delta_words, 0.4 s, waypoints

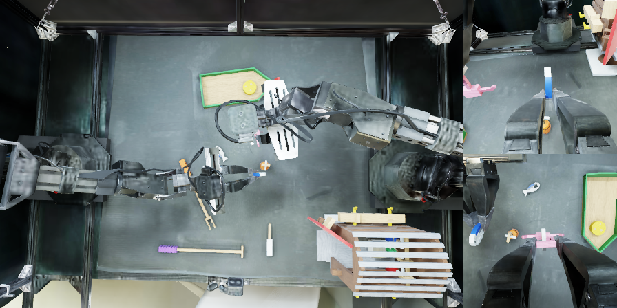R 44 637 97, -42 91 -6, -16 0 99, 20. L 38 696 1, 97 21 11, 9 8 -99, 6. Camera 870, -2 100 7, 100 2 0

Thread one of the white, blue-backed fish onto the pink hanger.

R away 1 tipaway 0 close 20 L left 2 down 4 away 19 tipnear 4 ccw 3 tipright 3 close 6
